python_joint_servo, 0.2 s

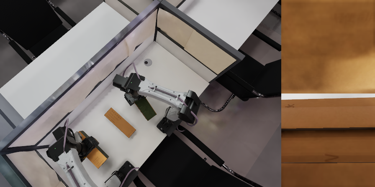R joints 16 83 73 -82 2 29, 224 -171 164, -3 -5 -100, -21 -98 5, 66. L joints -7 88 76 -89 2 -6, 216 201 160, -20 0 -98, -1 -100 1, 66. Camera 75 -30 1009, 17 -19 -97, -74 -67 0
right.servo_j([0.284, 1.455, 1.272, -1.429, 0.043, 0.500])
right.gripper.move(0.066)
left.servo_j([-0.117, 1.541, 1.320, -1.547, 0.030, -0.105])
left.gripper.move(0.066)

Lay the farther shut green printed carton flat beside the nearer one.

right.servo_j([0.381, 1.643, 1.469, -1.529, -0.044, 0.448])
right.gripper.move(0.063)
left.gripper.move(0.063)
